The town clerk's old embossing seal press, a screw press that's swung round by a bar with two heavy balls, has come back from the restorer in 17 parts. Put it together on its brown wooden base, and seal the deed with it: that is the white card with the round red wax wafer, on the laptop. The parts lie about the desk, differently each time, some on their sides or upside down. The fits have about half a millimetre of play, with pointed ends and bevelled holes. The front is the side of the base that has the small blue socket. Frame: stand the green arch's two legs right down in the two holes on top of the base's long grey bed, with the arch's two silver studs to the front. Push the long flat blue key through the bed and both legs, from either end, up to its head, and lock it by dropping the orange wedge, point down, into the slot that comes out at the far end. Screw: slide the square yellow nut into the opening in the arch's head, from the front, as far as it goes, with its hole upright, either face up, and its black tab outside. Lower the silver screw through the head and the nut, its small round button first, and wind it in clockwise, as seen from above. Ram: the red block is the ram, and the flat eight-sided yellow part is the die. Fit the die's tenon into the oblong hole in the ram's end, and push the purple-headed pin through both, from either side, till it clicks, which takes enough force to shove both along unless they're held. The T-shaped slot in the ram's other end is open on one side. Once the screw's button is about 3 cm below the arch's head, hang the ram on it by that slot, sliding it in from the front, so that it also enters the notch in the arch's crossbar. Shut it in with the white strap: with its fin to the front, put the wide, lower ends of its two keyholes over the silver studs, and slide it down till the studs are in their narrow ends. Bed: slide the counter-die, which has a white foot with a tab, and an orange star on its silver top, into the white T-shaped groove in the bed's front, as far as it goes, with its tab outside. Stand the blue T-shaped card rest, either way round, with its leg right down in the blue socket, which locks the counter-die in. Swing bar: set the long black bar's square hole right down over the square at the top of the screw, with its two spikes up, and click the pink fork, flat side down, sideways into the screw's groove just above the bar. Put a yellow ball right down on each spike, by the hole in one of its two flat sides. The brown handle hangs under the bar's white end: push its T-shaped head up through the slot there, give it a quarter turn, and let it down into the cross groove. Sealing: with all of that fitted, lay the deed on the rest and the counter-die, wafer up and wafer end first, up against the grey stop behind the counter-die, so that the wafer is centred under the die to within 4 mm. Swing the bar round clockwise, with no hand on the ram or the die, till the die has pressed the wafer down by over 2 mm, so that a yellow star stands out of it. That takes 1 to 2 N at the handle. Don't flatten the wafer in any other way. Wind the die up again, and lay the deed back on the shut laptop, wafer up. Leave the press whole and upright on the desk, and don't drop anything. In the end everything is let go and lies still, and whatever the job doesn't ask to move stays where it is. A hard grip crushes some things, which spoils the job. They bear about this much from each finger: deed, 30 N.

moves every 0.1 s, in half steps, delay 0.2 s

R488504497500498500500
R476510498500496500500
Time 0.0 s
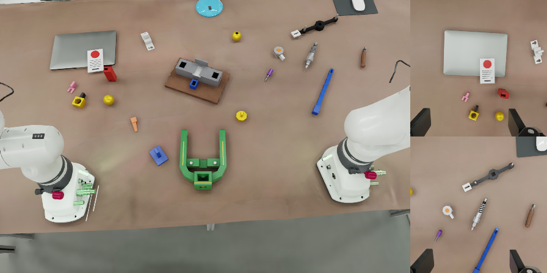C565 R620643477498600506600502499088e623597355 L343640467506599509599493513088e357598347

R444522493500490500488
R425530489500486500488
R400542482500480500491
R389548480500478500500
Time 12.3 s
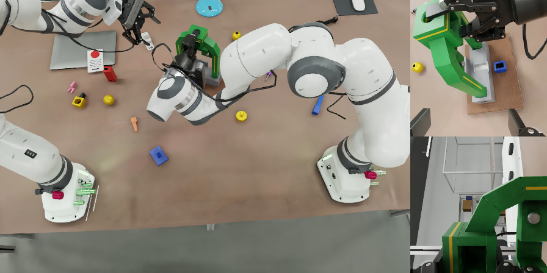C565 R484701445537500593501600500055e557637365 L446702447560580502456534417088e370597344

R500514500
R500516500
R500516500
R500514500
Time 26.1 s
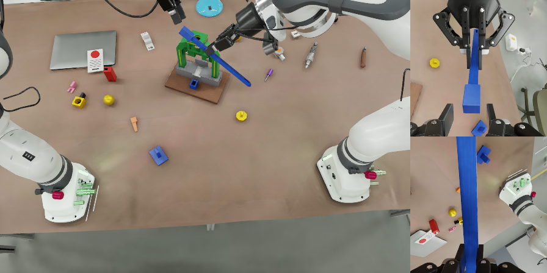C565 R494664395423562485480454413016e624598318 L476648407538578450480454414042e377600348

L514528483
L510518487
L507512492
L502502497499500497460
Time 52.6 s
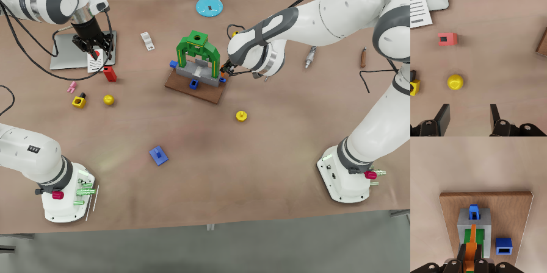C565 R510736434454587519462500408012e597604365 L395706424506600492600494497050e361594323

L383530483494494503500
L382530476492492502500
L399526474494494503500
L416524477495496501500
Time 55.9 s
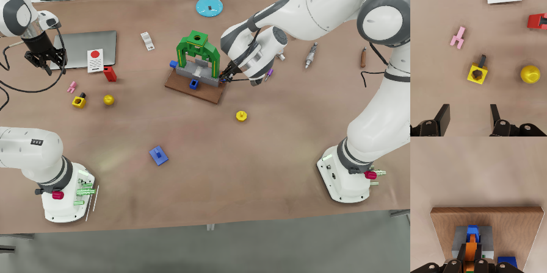C565 R509748435453586519462500407012e595612380 L351717416502599483600499507050e357594323

R499504502
hold
hold
hold
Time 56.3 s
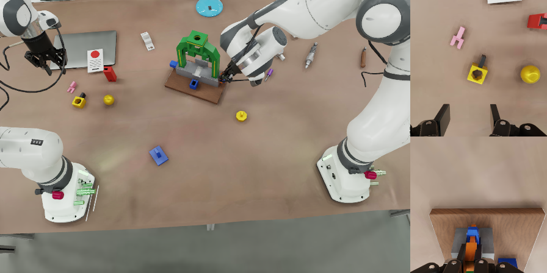C565 R509749435453586519462500407012e595614382 L351717416502599483600499507050e357594323

hold
R500500500500500500514
R498500499500500500508
R502494497500500500507 L503510506498506499500
R506490497 L508518514497512501500
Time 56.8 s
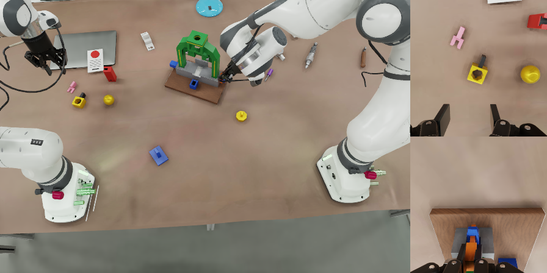C565 R509749435453586519462500407016e595613382 L351717416502599483600499507050e357594323

R516474493 L516546528495522501482
R520464489 L520566537492530502482
R535454488498494499500 L521590540491532504485
R543452493499490497500 L519600539493532505495
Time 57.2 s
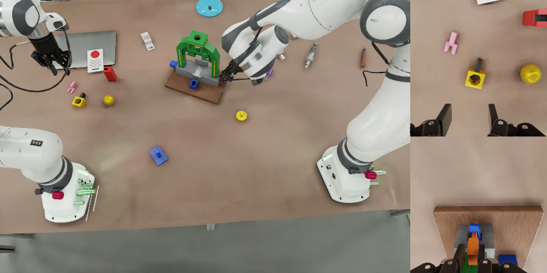C565 R510747435453586520462500408019e596612380 L353721419501598481600499497046e358595329

R567454508500476496531 L514588524496524502500
R581458519503462495531 L506572513497514501500
R604464537502448492527 L498540503500506500500
R614468547504438489518 L498522499
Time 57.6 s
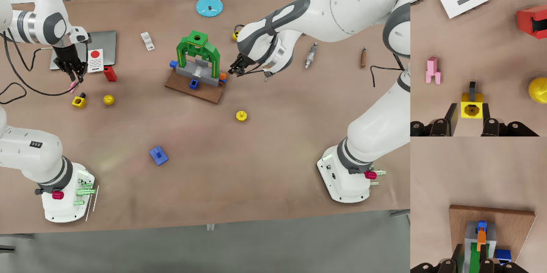C565 R521736435452587515475503403027e603602364 L358744426493597475597500474032e362600352

R622470549504432486510 L498506499
R619470550503430488500
R619468550503430488500
R621470551504432489500
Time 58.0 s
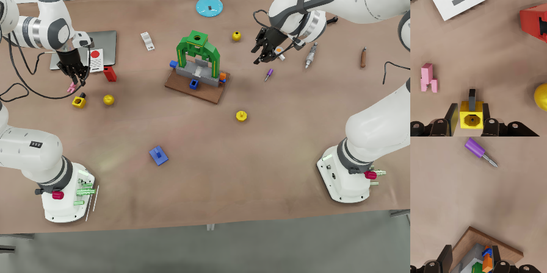C565 R545729445457590497523508403050e612599360 L358748426493597475596500473032e362601356

R619470550505432487500
R619470550505432487500
R621468551504432486500
R622470549504432486500
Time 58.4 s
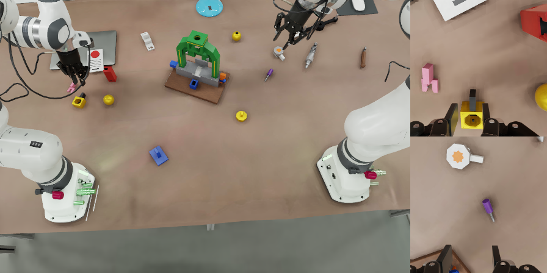C565 R571722456471594483570509429050e617600366 L358748426493597475596500473032e362601356

R622470549504432486500
R620468548505434487500
R603472541504444489500
R588476535503452490500
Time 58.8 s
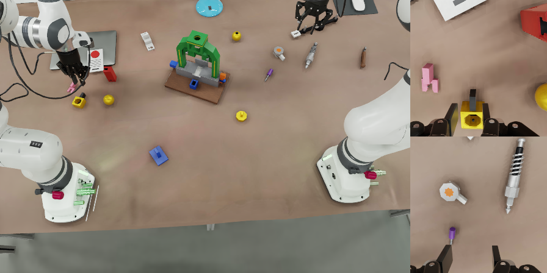C565 R596716468491597477596503474050e620603373 L358748426493597476596500473032e362601356

R560486521501466494500
R540490514500480496500
R520496502499492497500
R505498499
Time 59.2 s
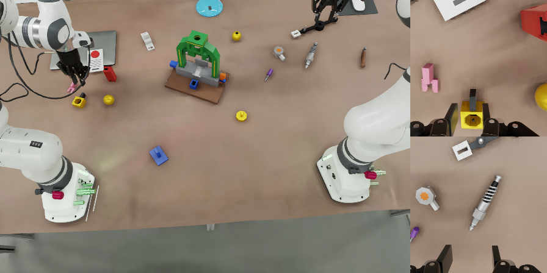C565 R612712475502598479600499505050e622604376 L358748426493597476596500473032e362601356

R500500496
R502498497
R502498497
R502498497
R502498497
hold
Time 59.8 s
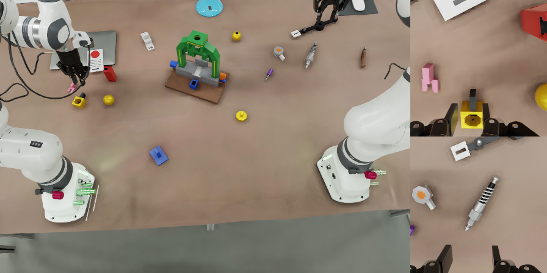C565 R614712475503598479600498508050e622605377 L358748426493597476596500473032e362601356

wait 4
L499508497
L499516497
L498532492
L498544492
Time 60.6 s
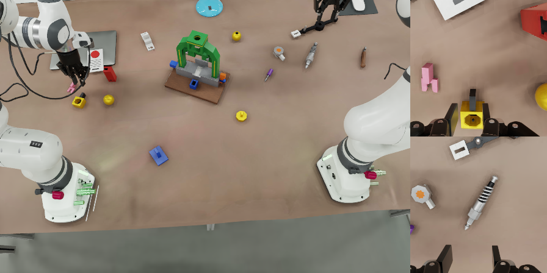C565 R614712475504598479600498507050e622604376 L358749426493597476596500473032e362601357

L496548491
L498544492
L497536494
L497534494
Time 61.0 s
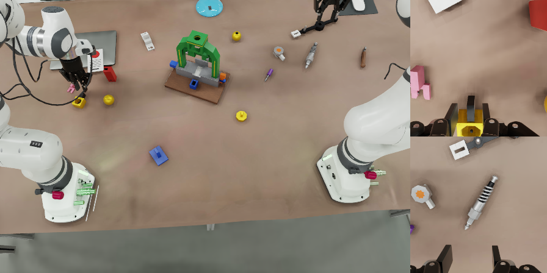C565 R614712475504598479600498507050e622604376 L357756424493597475596500473032e362603361

L498524496
L499518497
L500506500499502502468
L500504500499500502468
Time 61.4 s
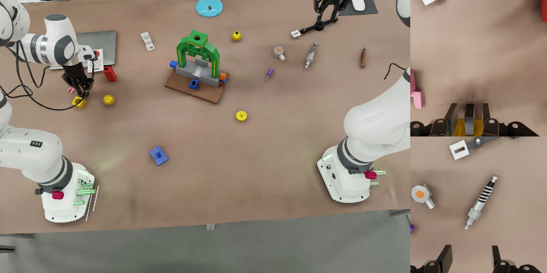C565 R614712475504598479600498507050e622604376 L357763422493597476596500473032e363606365

L499502502500500500472
L499502502498500499481
L499502502498500499489
L499502502498500499489
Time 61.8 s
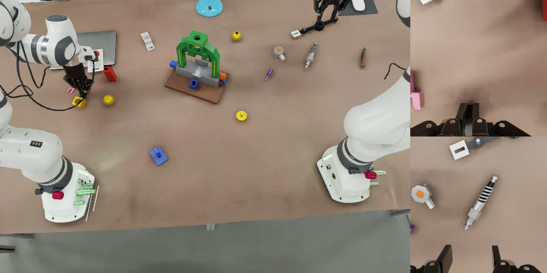C565 R614712475504598479600498507050e622604376 L357763422492597476596501472011e363606366

L500502500500500500489
hold
hold
R489498496502498501500 L500494500
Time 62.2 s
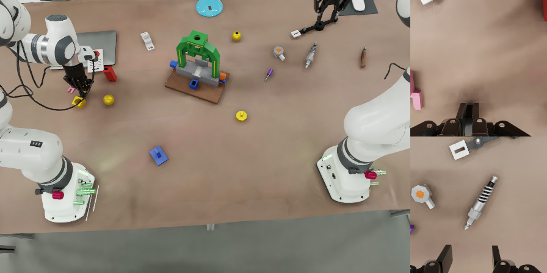C565 R614712475504598479600498507050e622604376 L356763422493597475596500472011e363606366

R478494490503496502500 L500488500
R448486477507494508500 L502470501
R428480468509490512500 L504454498500504500490
R403474456513486517500 L516440500499516497490
R391472449515486518500 L526438503500524496490
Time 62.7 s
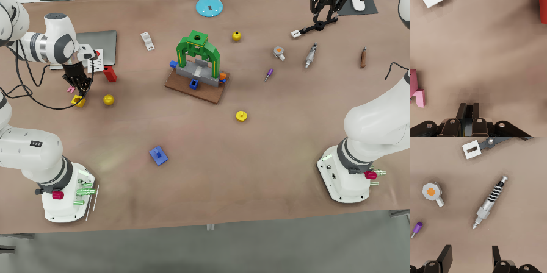C565 R607709472501598483599501511050e621602371 L357760422493597476596500472011e363605363

R384472445517486519500 L546442513503538495490
R386472446517484519500 L557444517504552493490
R386472446516484521500 L572448516504562493490
R386470446516484521500 L574450515502566492490
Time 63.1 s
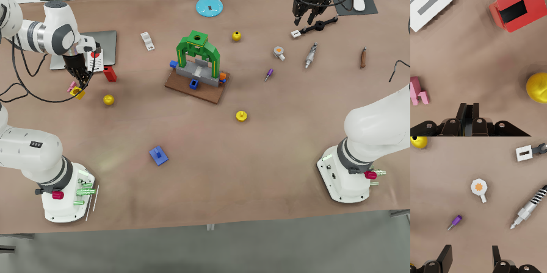C565 R583703462490599494597511523050e618597356 L364748425491598480586497449011e363600354

R386470446517484519500 L577454514504568493490
R384470445515484518500 L578456513504568493490
R387470444514484520500 L580456509503568495490
R388470447516484521500 L583456508503568495490
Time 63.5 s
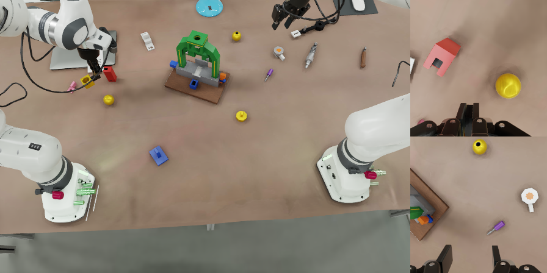C565 R558696450477597503591521537050e617596342 L381739429489599488550495413011e366598347

R387470444517486519500 L585458505505570496490
R384470440515486518500 L584460502505570496490
R388470442514484520500 L584460498504568498490
R392472447514484520500 L585462496504568498490
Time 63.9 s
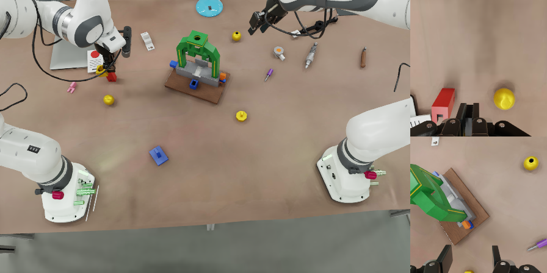C565 R534689438463592511582527550050e617596332 L400731431489599497497497400011e368597342

R407476453513486517500 L588462491505568499490
R417478457513488514500 L588464488505568499490
R446486474508492509500 L588466484506568501490
R465492485503496506500 L590468485506568501490
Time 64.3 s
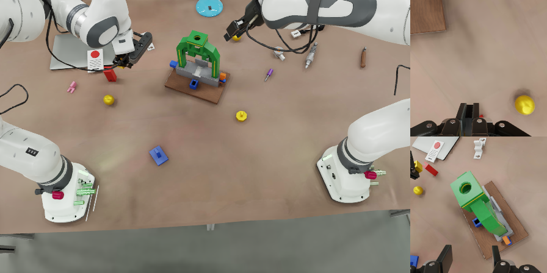C565 R512683427450585516572531562050e618596329 L420723430492600506447501415011e370596339

R486498496 L588468479508568502490
R491500499 L587468476508568502490
R496500500 L589470470510568503490
L590470469510568503490
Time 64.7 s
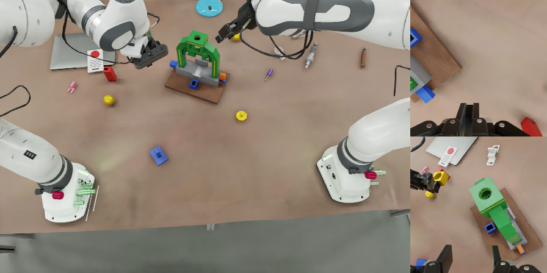C565 R507682424446583517569532564050e618596329 L440717426497599514411504454011e372596336

L588474468510568503490
L586478467510566503490
L578486480510556503490
L569490492508546502490
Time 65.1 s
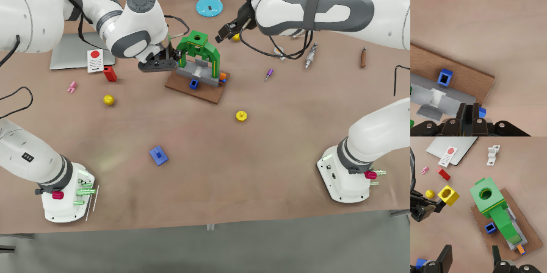C565 R506682424446583516569532565050e618596329 L460712419505598521400504506011e374596335

L549494515505530503490
L537498524503518502490
L521500524502508504490
L510500519
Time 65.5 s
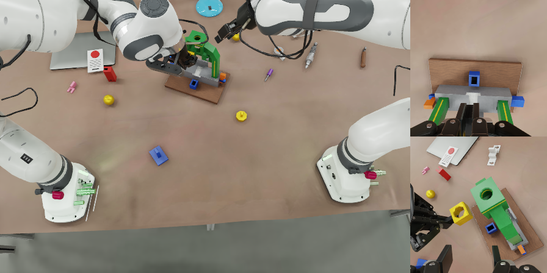C565 R506682424446582516569533565050e618596329 L473710418510597524407501536011e377597338

L500496512
L497494505
L496496500
L498496499
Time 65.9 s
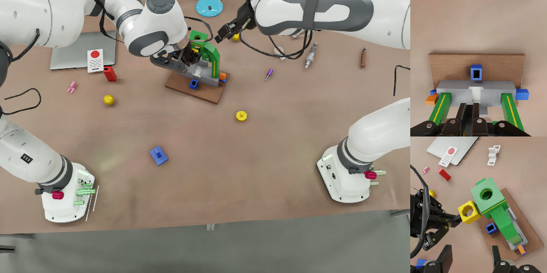C565 R506682424446582516569533565050e618596329 L475711421510597524407500538011e380599342

L498496499
L498496499
L497496501
hold
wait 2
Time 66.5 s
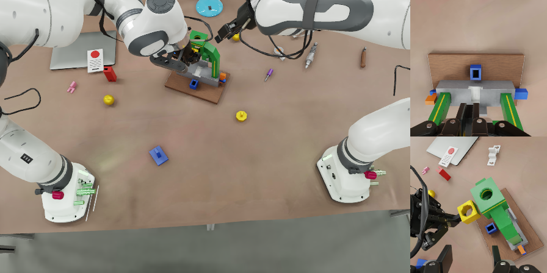C565 R506682424446582516569533565050e618596329 L475710421510597524407500538011e380599342

hold
L501500503
L503500506
L505500512
L507502516499500497490
L506502513
L507502511
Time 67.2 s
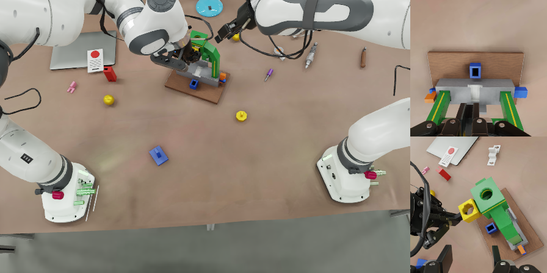C565 R506682424446582516569533565050e618596329 L476710422510597524407500537011e380599343

L507502511
L507502511
L506500513
L506500513
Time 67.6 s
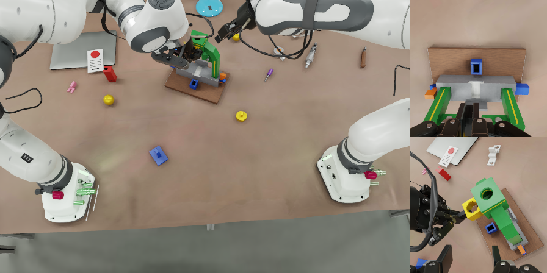C565 R506682424446582516569533565050e618596329 L477710425511597524407501537011e381600344

L506500513
L506500513
L506500513
L506500513
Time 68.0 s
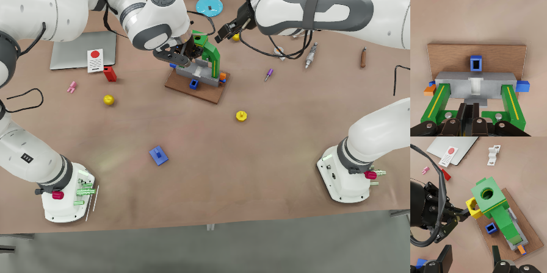C565 R506682424446582516569533565050e618596329 L478710427510597524407501537011e382600346

L507500516
L507502516
L506502513
L506502513
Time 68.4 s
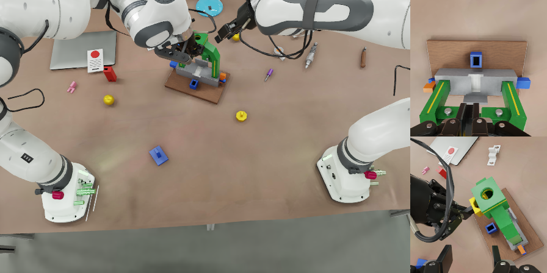C565 R506682424446582516569533565050e618596329 L479710430511597524407501537011e383601348

L506500513
L505500512
L506502513
L506502513
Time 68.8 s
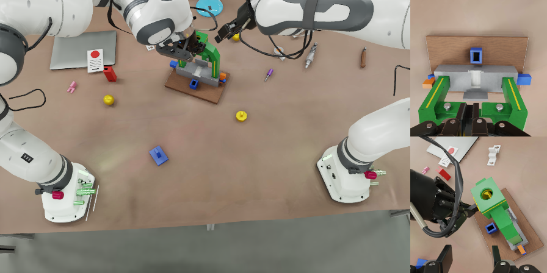C565 R506682424446582516569533565050e618596329 L480710432511597524407501537011e384602350

L506502513
L506500510
L504500509
L503500506
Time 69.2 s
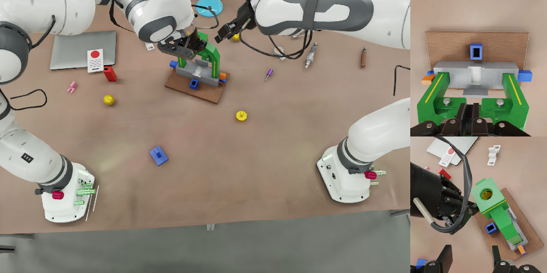C565 R506682424446582516569533565050e618596329 L481710434511597524407501537011e384603351

L502502504
hold
hold
hold
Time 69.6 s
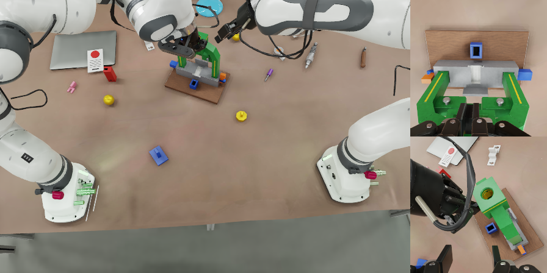C565 R506682424446582516569533565050e618596329 L481710435510597524407501537011e385603352

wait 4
L502500501500500500514
L500500500500500500510
R510506506498502499500 L499494497500500500510
R521512512497506498500 L497490494
R546526524492512493500 L495472488
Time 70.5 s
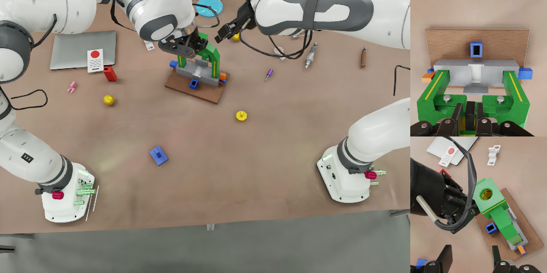C565 R506682424446583516569533564050e618596329 L481710435511596524407501538020e385603352

R564536532489516491500 L493460484
R588548544484520488500 L484446479
R598552550481524489500 L476442477
R604556553479526488500 L454442471497500501529
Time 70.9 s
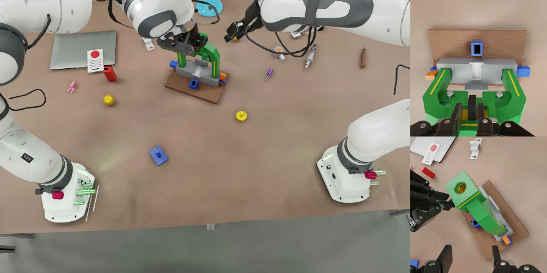C565 R517688430451586515577534555050e617596330 L481704434511596524407501538021e383601349

R604556553479526488500 L437442469497500501529
R605558551480524486500 L413444464500500500526
R604556553480524486500 L401446459500500500517
R602554552479526488500 L404456459498500499508
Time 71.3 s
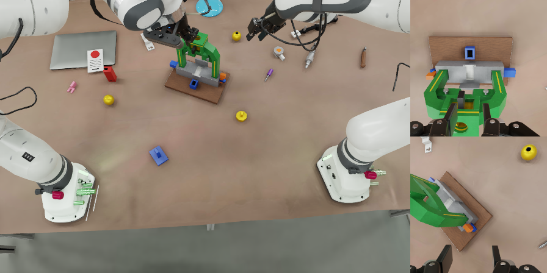C565 R539700441461592510588534533050e617596337 L471691430510597524407501538037e376597338

R604554553479526488500 L418462467
R604556553480524486500 L446478478
R604556553478524485500 L464486482
R602556552477524487500 L486496488
